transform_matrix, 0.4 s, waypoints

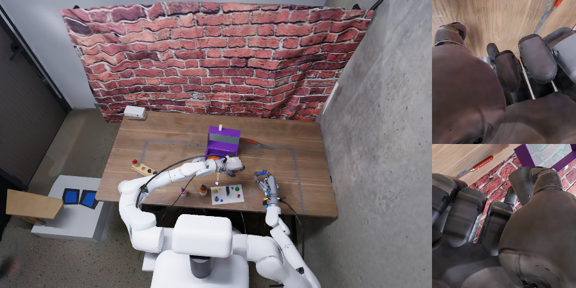R 493 -256 135, 60 67 -44, -74 67 -1, 24, tips -58 -148 233, -57 -181 234, -28 -144 134, -8 -148 132, 10 -153 129. L 480 -135 167, 22 -12 -97, 68 -70 23, 34, tips -68 144 219, -68 186 219, -32 146 134, -10 144 129, 6 152 117. Camera -191 -40 1440, 56 3 -83, 8 -100 2
right matrix: -0.288 -0.745 0.602 0.493 -0.334 0.667 0.665 -0.256 -0.897 -0.010 -0.441 0.135; gripper: 0.024; thumb: -0.058 -0.148 0.233; index: -0.057 -0.181 0.234; middle: -0.028 -0.144 0.134; ring: -0.008 -0.148 0.132; little: 0.010 -0.153 0.129
left matrix: 0.703 0.677 0.216 0.480 0.707 -0.697 -0.116 -0.135 0.072 0.234 -0.969 0.167; gripper: 0.034; thumb: -0.068 0.144 0.219; index: -0.068 0.186 0.219; middle: -0.032 0.146 0.134; ring: -0.010 0.144 0.129; little: 0.006 0.152 0.117

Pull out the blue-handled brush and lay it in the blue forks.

right matrix: -0.287 -0.747 0.600 0.539 -0.337 0.665 0.666 -0.168 -0.897 -0.011 -0.442 0.116; gripper: 0.000
left matrix: 0.458 0.889 0.018 0.523 0.832 -0.421 -0.362 -0.165 -0.314 0.181 -0.932 0.195; gripper: 0.036
